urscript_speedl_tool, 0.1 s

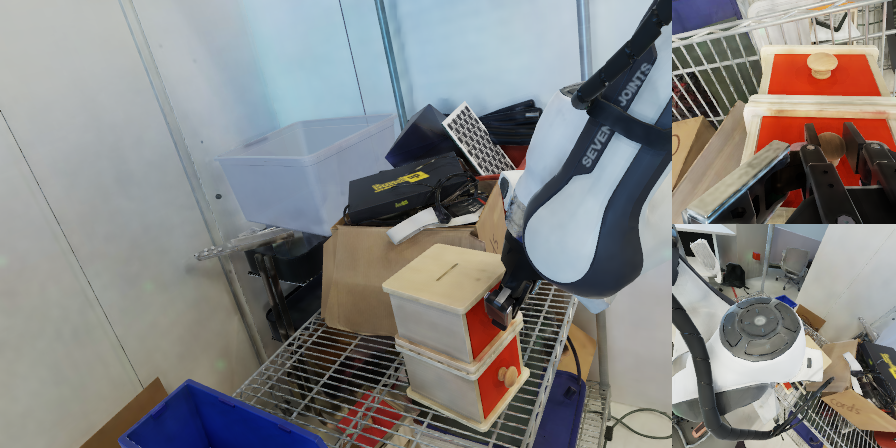R 144 412 561, -24 91 34, -74 6 -67, 24. Camera 580, -9 36 93, 97 25 0

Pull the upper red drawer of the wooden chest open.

speedl(in_tool([0.067, -0.001, -0.030, 0.00, 0.00, 0.00]), a=5)
rq_move(255)
